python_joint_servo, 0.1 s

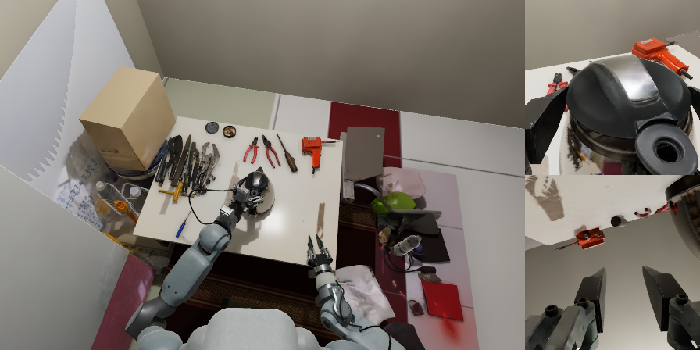R joints -91 30 5 129 -128 -16 -34, 422 -212 99, 96 17 -24, -11 96 25, 31. L joints 47 -65 0 -108 -31 30 -9, 614 16 177, 86 -45 -23, -47 -88 0, 88. Camera 65 -12 1269, 47 0 -88, 3 -100 1
right.servo_j([-1.583, 0.519, 0.090, 2.246, -2.239, -0.275, -0.591])
right.gripper.move(0.031)
left.servo_j([0.812, -1.140, -0.006, -1.884, -0.547, 0.532, -0.152])
left.gripper.move(0.088)

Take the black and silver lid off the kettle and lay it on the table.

right.servo_j([-1.554, 0.457, 0.099, 2.181, -2.199, -0.313, -0.399])
right.gripper.move(0.030)
left.servo_j([0.855, -1.127, -0.008, -1.917, -0.531, 0.433, -0.193])
left.gripper.move(0.081)
